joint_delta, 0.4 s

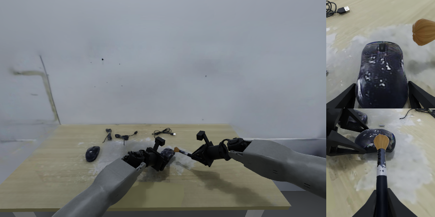R joints -72 -47 89 85 -70 -21 18, 719 -87 87, 43 69 -58, 83 -56 -4, 13. L joints 38 30 -45 -81 38 34 10, 761 57 37, 66 -53 -53, -65 -76 -4, 64. Torso joints -440. Base. Camera 147 59 624, 89 0 -45, 0 -100 1

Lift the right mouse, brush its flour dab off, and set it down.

R550485511496531583488487 L493492499514503489500481 B500500500
